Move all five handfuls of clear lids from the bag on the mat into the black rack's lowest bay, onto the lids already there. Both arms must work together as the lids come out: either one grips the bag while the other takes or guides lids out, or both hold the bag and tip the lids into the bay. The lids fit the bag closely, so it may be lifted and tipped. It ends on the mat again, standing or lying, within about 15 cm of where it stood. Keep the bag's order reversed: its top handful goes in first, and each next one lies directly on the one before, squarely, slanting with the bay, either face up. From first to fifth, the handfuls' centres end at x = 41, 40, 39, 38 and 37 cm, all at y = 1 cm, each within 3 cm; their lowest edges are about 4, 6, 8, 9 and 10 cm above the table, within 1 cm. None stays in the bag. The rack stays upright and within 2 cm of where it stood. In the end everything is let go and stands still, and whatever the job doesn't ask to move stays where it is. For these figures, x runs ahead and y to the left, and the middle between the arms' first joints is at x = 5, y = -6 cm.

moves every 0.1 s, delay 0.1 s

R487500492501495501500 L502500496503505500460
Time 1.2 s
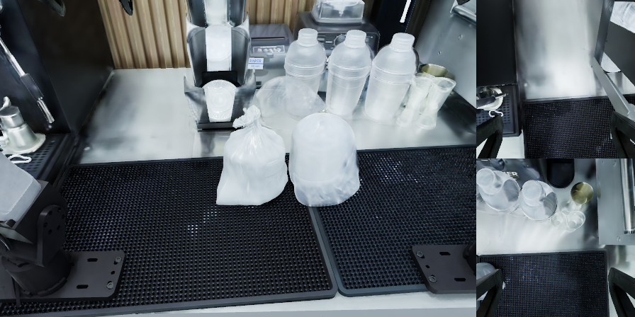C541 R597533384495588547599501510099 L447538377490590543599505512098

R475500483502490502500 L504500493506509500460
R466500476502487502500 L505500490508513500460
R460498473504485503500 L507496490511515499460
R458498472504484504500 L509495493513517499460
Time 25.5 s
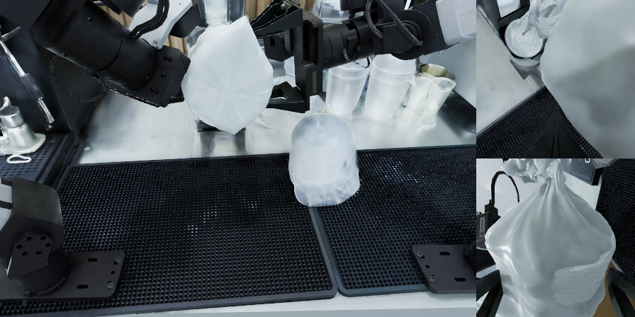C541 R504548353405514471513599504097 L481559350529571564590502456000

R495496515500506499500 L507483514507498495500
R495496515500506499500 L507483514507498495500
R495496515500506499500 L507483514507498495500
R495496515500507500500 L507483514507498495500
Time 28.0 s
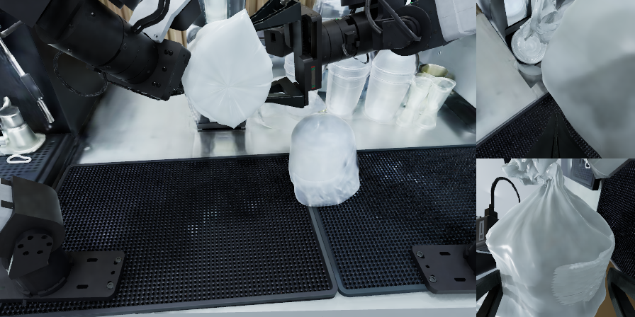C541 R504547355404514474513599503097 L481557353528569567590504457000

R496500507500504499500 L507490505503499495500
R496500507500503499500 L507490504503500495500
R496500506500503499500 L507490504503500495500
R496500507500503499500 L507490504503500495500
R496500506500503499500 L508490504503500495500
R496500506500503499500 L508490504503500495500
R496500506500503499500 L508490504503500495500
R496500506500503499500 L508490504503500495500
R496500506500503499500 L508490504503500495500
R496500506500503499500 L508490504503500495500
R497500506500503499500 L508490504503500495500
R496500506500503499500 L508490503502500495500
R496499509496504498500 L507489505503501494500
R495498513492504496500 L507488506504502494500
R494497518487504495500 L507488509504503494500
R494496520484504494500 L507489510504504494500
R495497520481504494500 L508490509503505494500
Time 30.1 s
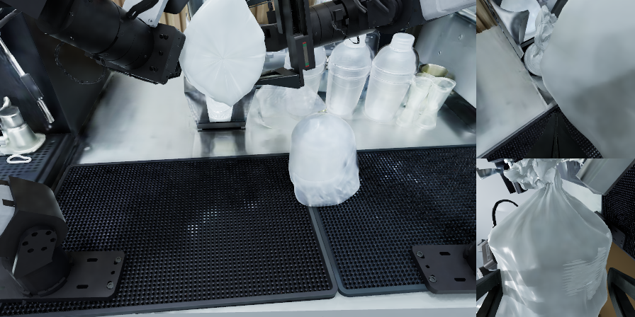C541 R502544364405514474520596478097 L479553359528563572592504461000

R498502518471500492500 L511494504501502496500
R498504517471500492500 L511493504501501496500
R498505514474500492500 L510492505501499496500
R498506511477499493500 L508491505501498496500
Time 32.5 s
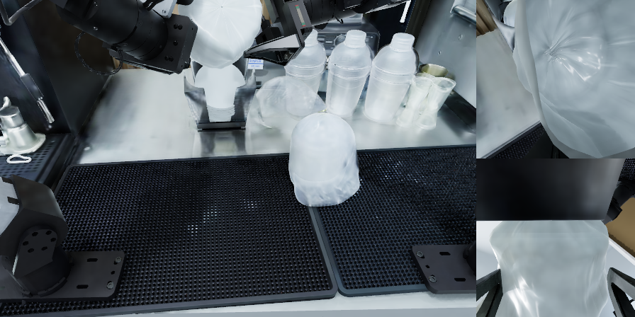C541 R501541375406507465529570435097 L482552363525563573594503466000

R499517497495500496500 L501494501501499497500
R499517497495499496500 L501494501501499497500
R499517497495499496500 L501495501501499497500
R499516497495500496500 L501495501501499497500
R499516497495500496500 L501495501
R499515497495500496500 L501495501
R499515497495500496500 L501495501
R499515497495500496500 L501496501
R499515497495499496500 L501496501
R499515497495500496500 L501496501
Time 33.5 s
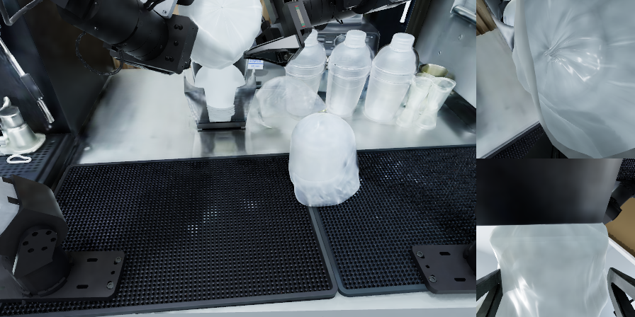C541 R501542376406507465529570435097 L482552363525564573594503466000

R499515497495500496500 L501496502
R499514497496500497500 L501495502
R499514497496500497500 L501495502
R499514497496500497500 L500495502
R499514497496500497500 L500495502
R499514497496499497500 L501495502
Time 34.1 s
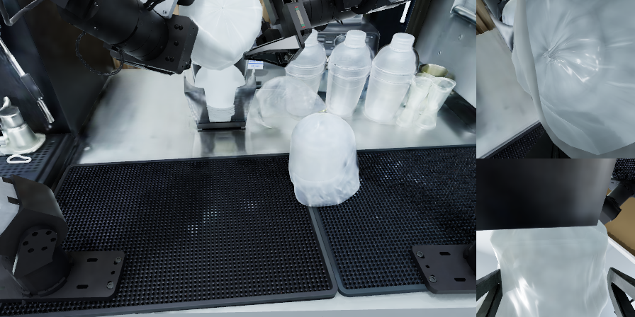C541 R501542376406507465530570434097 L482553363525564573594502465000

R499513497496500497500 L500495502
R499511497496500497500 L500495503502498498500
R499510497497500497500 L500494503502498498500
R499510497497499497500 L500494503502498498500
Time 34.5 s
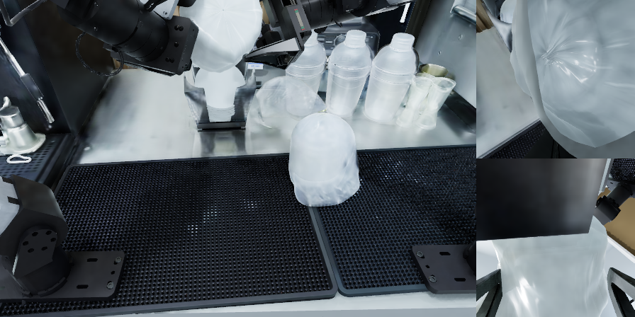C541 R501543376407507465530569434097 L482553363526564572594502465000

R499510497497500497500 L500494503502498498500
R499509497497500497500 L500494503502498498500
R499508497497500497500 L500493503503498498500
R499508497497500497500 L500493503503498498500
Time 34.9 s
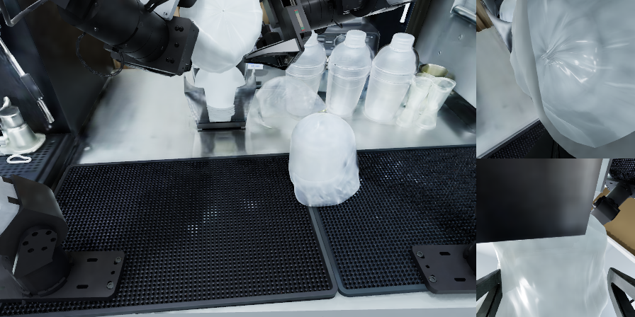C541 R501543376407507465530569434097 L482553363526565572594502465000

R499508497497500497500 L500493503503498498500
R499508497497500498500 L500493504503498498500
R499508497497500498500 L500493504503498498500
R499508497497500498500 L500493504503499498500
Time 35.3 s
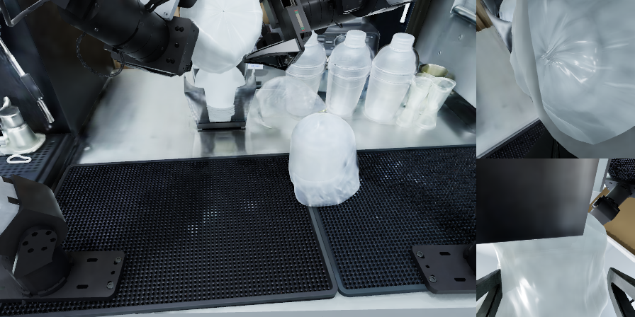C541 R501544375407507465530568434097 L482553363526565572594502465000

R499507497497500498500 L500493504503499498500
R500506493501500498500 L499491501503499498500
R501505489505500499500 L498490498503500498500
R502504483510499501500 L499488493
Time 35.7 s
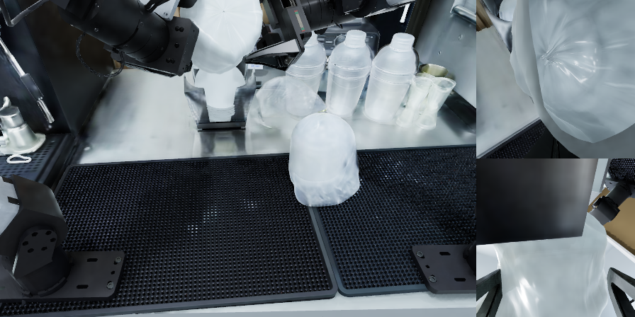C541 R501544375407508465530569434097 L482553362526565572594502465000

R503501478515500502500 L500486490503501498500
R504500474519500504500 L500485488503501497500
R503499472523500505500 L499484488503500497500
R502500470525499506500 L498485488503498497500
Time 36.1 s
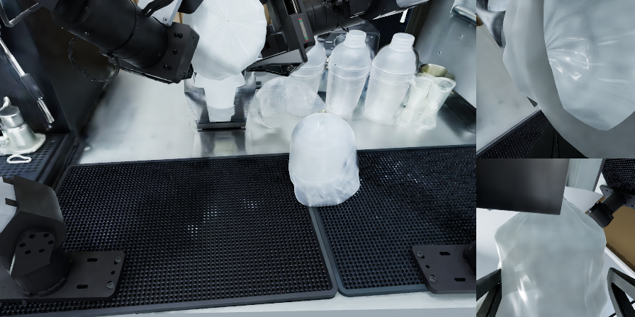C541 R502545371406510468528577442097 L484554357529567569591503460000

R501500470527498507500 L496486489503497497500
R500502470528497508500 L496488491503496497500
R500504471528497508500 L496488493503495496500
R500505472528498507500 L497489494504495496500
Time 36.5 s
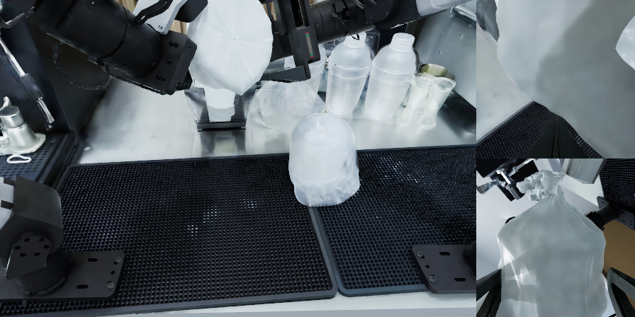C541 R503545364405513471524589461096 L483555350530569566590503456000

R500505473528499507500 L498489495504496495500
R500505476528500506500 L500489498505497494500
R500507479528500505500 L501490501505498494500
R500508483527501504500 L503492504505499494500
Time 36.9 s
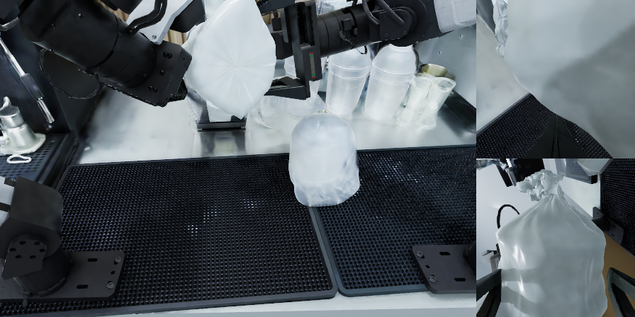C541 R504545357404514475518597486096 L482555346530570565589505454000

R501510486527502503500 L505495505505501494500
R502510488526503503500 L507496506507504495500
R504508490527504503500 L509496506510507497500
R504506493527505504500 L512495506512509498500
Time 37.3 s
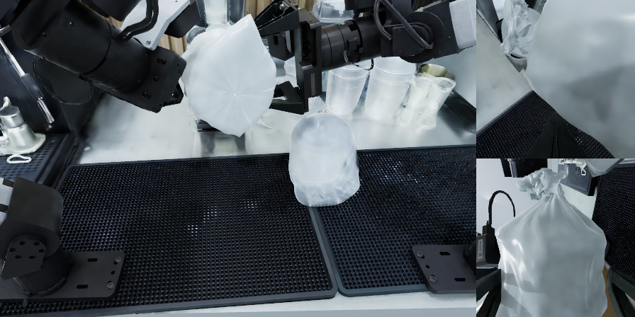C541 R504548352403517481515598509096 L481557345531569565588506452000

R504505494528506504500 L513495507512510499500
R504505496528507504500 L512495508513511499500
R504505497528508504500 L513495508513512499500
R503505498527510503500 L514496508512514498500
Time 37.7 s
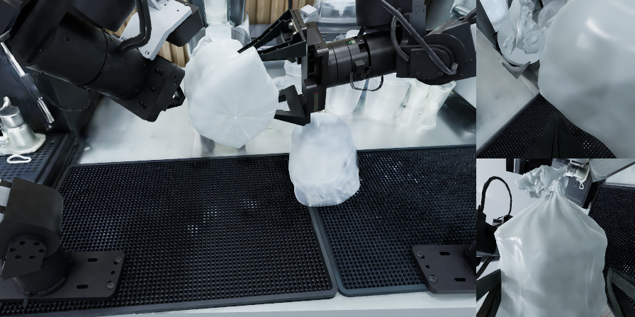C541 R506551348402518490514594531096 L482558345535565568582513445000

R503505499526512503500 L514496508512516498500
R503506499524514502500 L515498506511518498500
R503505501523515502500 L516499503510520498500
R503503504521516501500 L517503500508522499500
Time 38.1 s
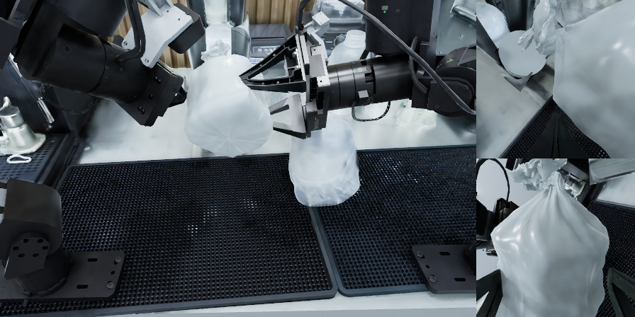C541 R506555344402518502517585550096 L482558349541558570576521439000

R504500507520518501500 L517506498507523499500
R504497510519519501500 L516510495507524500500
R505494513519520502500 L513516493506524502500
R506492516519521502500 L510521492505524504500
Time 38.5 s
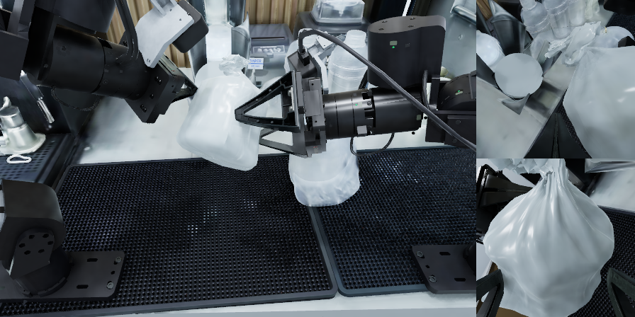C541 R506561338403522513525575561096 L486557351553549569567525430000

R507491517519521502500 L508524492505523505500
R507490517518521502500 L506526491504522506500
R507491517518521501500 L505528491504521506500
R507493517517522500500 L504529492505521506500
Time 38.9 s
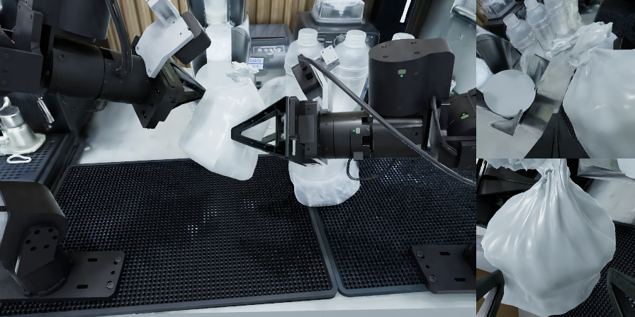C541 R506564336407523527536564568096 L488559352565544562554531422000

R507496516517522499500 L504531492505521506500
R508498517517522499500 L505533492504521505500
R509499518517522499500 L506534492504521505500
R508499518517523498508 L506535492505522504500
